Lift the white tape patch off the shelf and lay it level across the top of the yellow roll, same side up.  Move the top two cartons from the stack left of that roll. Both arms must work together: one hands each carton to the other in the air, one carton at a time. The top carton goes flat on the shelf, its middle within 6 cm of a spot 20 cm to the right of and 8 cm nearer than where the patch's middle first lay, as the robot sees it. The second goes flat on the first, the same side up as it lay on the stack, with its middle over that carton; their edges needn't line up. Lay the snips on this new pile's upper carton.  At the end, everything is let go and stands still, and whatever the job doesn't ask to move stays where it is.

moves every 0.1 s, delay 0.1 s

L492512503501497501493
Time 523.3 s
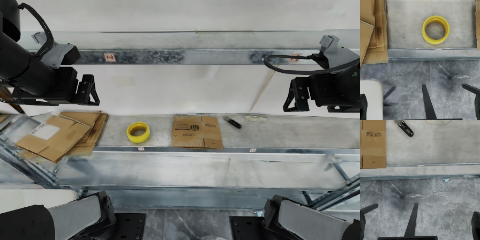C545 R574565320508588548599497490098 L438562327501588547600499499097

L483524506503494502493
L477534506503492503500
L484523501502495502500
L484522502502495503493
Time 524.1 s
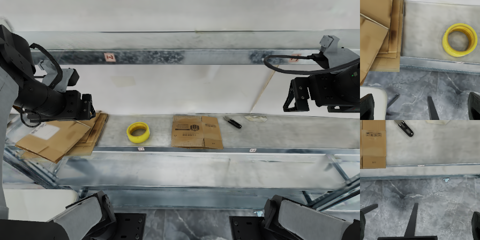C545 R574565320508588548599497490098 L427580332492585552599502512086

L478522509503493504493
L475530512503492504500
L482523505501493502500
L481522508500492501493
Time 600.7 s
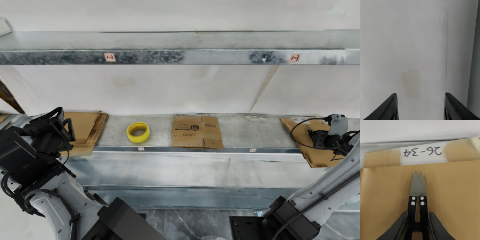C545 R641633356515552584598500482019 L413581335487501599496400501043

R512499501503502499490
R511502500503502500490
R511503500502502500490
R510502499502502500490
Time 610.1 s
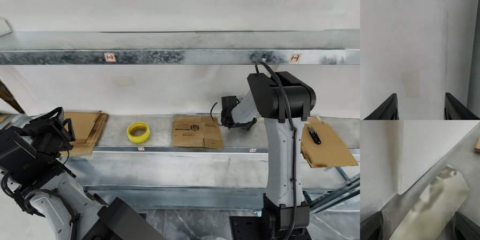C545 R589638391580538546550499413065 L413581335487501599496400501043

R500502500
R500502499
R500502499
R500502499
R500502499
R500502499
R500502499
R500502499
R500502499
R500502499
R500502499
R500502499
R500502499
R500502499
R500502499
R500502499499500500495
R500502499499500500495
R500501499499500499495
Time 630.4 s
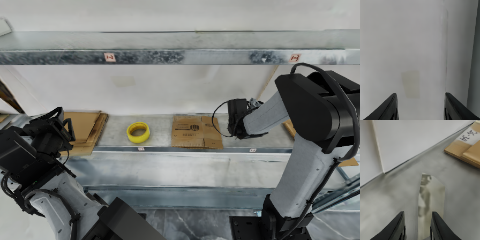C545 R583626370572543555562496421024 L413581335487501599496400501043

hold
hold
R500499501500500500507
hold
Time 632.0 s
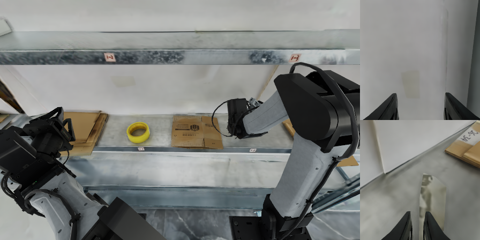C545 R583626371572543555562496421012 L413581335487501599496400501043

hold
R500500500500500500507
hold
hold
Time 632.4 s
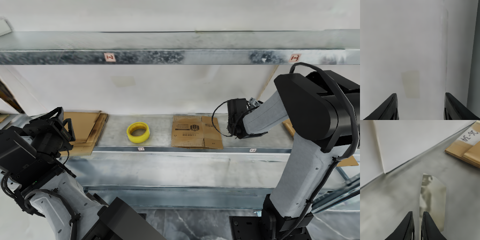C545 R583626371572543555562496421009 L413581335487501599496400501043

R500500500500500500507
hold
hold
R500500500500500500507
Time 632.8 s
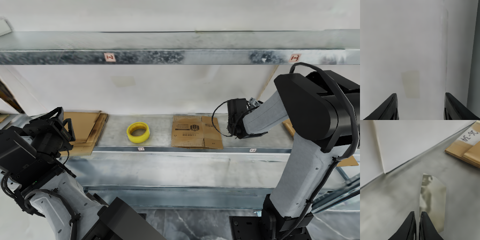C545 R583626371572543555562496421007 L413581335487501599496400501043

hold
hold
R500500500500500500507
hold
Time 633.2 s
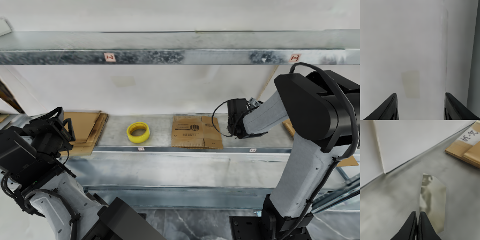C545 R583626371572543555562496421003 L413581335487501599496400501043

hold
R500500500500500500507
hold
hold
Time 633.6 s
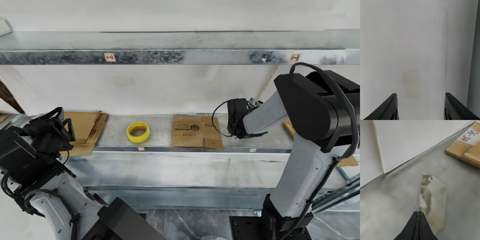C545 R583626371572543555562496421000 L413581335487501599496400501043

R500500500500500500507
hold
R506504502500501501516
R513509504500503501516
R518513505500504501526
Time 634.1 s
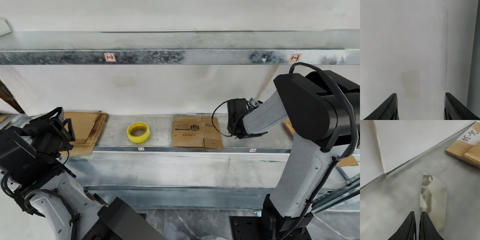C545 R583627372572543555562497421015 L413581335487501599496400501043

R522514505500505501518
R521513505500504501525
R518511505500503501517
R515510504499502501508
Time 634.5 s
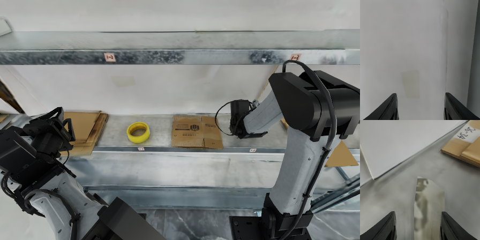C545 R589631373575542551557498418049 L413581335487501599496400501043

R511507502
R509506502499501501517
R509506502500501501517
R510507503500502501509
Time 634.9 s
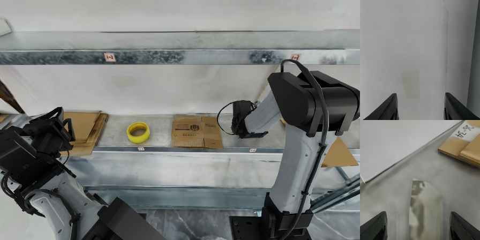C545 R592633374576543549555498417065 L413581335487501599496400501043

R511507502
R511507502499502502500
R510505501
R507504500
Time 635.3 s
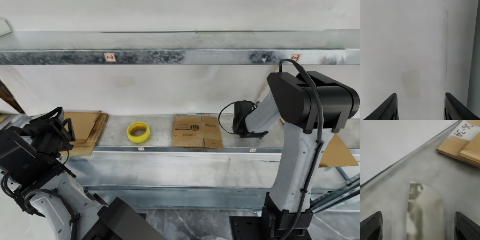C545 R594633375577543548554499416066 L413581335487501599496400501043

R505504499
R504505499
R504504499
R503504498
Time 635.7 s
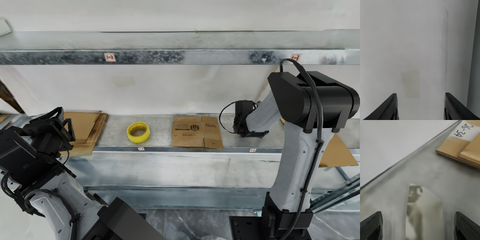C545 R595634375576544548553499416066 L413581335487501599496400501043

R502502499
hold
hold
R500505499
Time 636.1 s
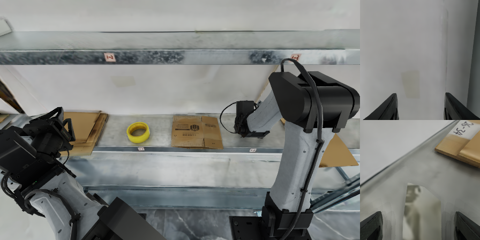C545 R595634375576544548554499416066 L413581335487501599496400501043

R500508499
R500509499
R500508499
R500507499
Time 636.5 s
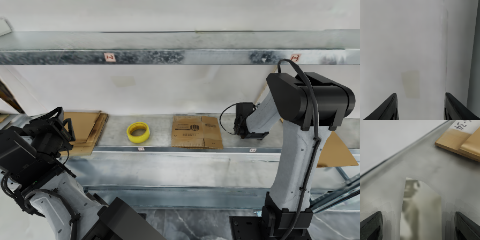C545 R595637375576545547554498416066 L413581335487501599496400501043

R500508498501500499500
R500507498
R500505496
R500504495
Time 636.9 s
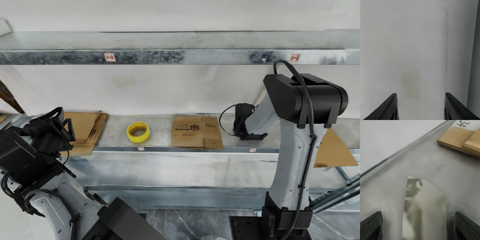C545 R595638376576544548554500416066 L413581335487501599496400501043

R500504495
R500504495
R500504495
R500504495
R500504495
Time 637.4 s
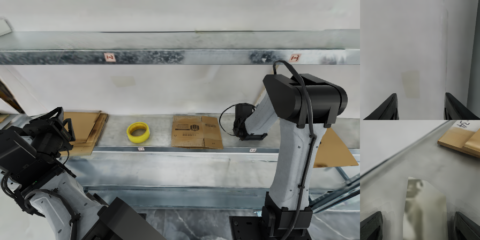C545 R595638376576543548554500416066 L413581335487501599496400501043

R500504495
R500504496
R500503496
R500503497
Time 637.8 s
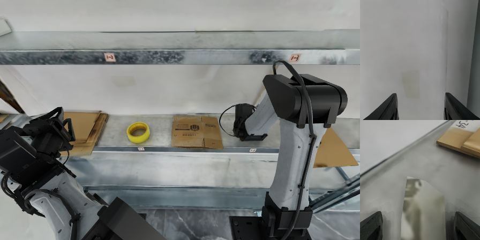C545 R596638375576543548554499416066 L413581335487501599496400501043

R499503497
R499503497498500500495
R500503497498500500495
R500503498498500500494
R499503498499500500494
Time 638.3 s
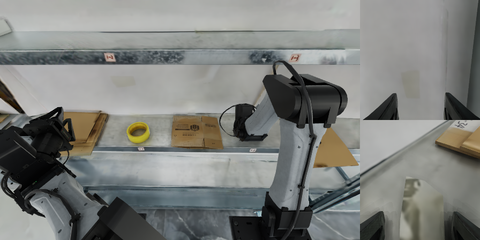C545 R596638375577543548553499415061 L413581335487501599496400501043

R499503498499500500494
R499503498498500500494
R499503499498500500494
R499502500499499500494
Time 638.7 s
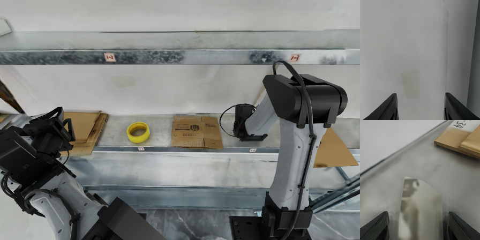C545 R596638375577542547553500415052 L413581335487501599496400501043

R499502500499499500494
R499502500499499500494
R499502500499499500494
R499502500499499500494
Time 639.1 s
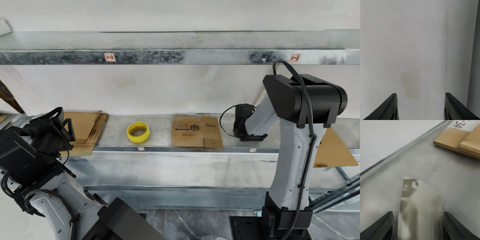C545 R596638375577542547552500415044 L413581335487501599496400501043

R499502500499499500494
R499502500499499500494
R499502500499499500494
R499502500499499500494
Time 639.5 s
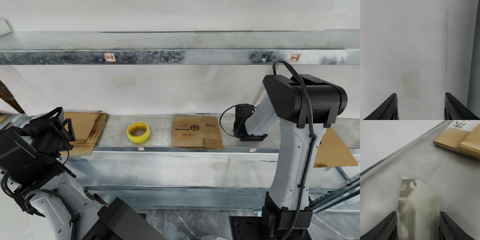C545 R596638375577542547553500415039 L413581335487501599496400501043

R500501500499499500495
R500502500499499500507
hold
R499502500
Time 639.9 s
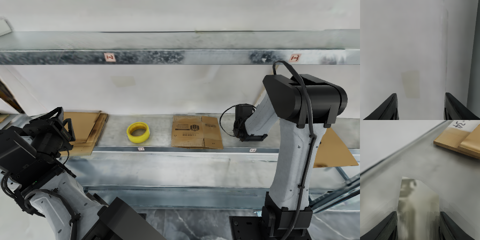C545 R596638375577542547553499415039 L413581335487501599496400501043

R499502500
R498502500
R498502500
R499502500
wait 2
R501496499
R503490498
R504484498
R506478498
R505479501
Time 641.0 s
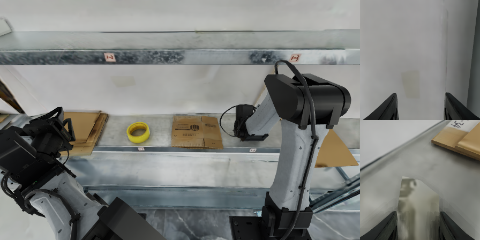C545 R596638373577545546553495416039 L413581335487501599496400501043

R504480505505500501500
R503481507506500501500
R502481507506501501500
R502481507506501500500
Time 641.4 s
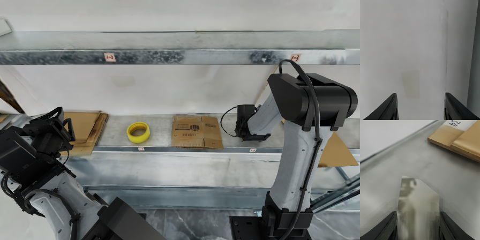C545 R597638372576546545554493416039 L413581335487501599496400501043

R502480508507501500500
R503482508507501500500
R502483507507501500500
R502487506505501500500
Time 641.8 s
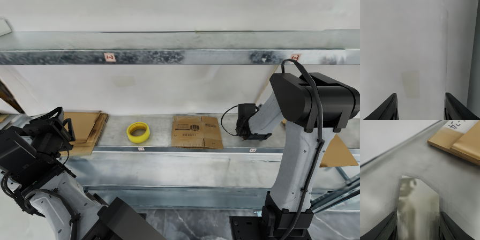C545 R597636372576545546554495416039 L413581335487501599496400501043

R501491505504501500500
R501495504
R501496504
R501496503
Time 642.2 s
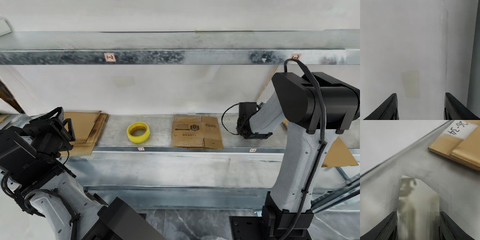C545 R597635373576545547554497416039 L413581335487501599496400501043

R501497503
R501497503
R500497503
R500498501
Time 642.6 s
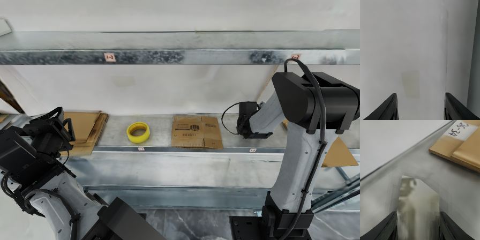C545 R597634374576544547554498416039 L413581335487501599496400501043

hold
hold
hold
R497495499
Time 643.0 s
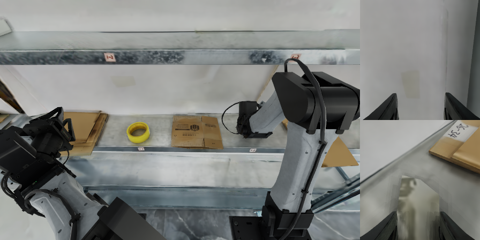C545 R597634373577544547553498415039 L413581335487501599496400501043

R493491498
R486486497500498500500
R480483496500497500500
R466485495500492500500
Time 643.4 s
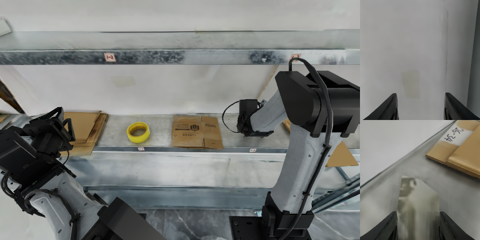C545 R594628373576543548554499416039 L413581335487501599496400501043

R458490493499490500500
R468499491498492499500
R469506488496491499500
R466508486495489499500
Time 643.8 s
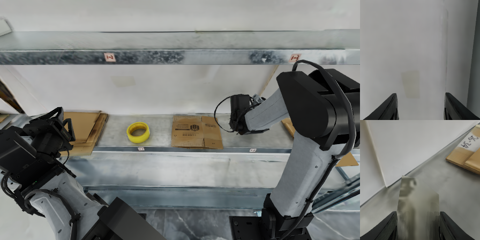C545 R585624374572542555560501420039 L413581335487501599496400501043

R462505487496488499500
R459504488496487499500
R459507487495486499500
R462508487495486498500
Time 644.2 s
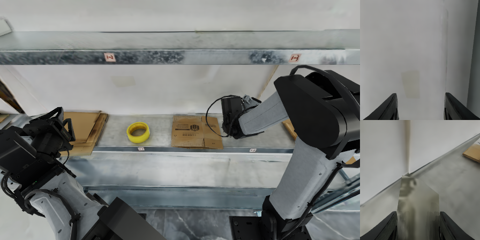C545 R570621373563541566572502430039 L413581335487501599496400501043

R462509487495486498500
R459508488494484498500
R461508489494485498500
R460508489494483498500
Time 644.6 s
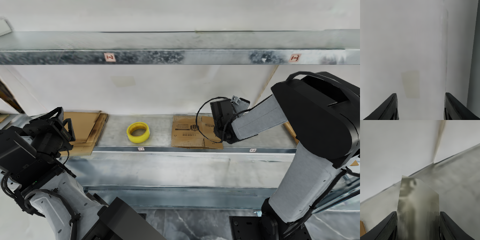C545 R558620372555541573579503439039 L413581335487501599496400501043

R457510489494482497500
R460510489494483497500
R459510489494482497500
R457508490495482497500
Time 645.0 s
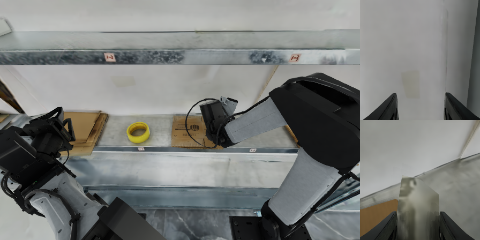C545 R544619371542541581588502453039 L413581335487501599496400501043

R459507490495483497500
R457506491496482497500
R455504493497481497500
R456502494497482497500
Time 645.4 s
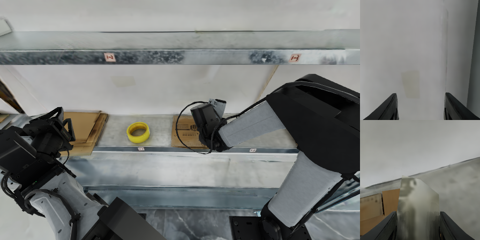C545 R533619369531542585594501465039 L413581335487501599496400501043

R454502494497482497500
R452501495497481498500
R455503495497482497500
R454505494497481497500
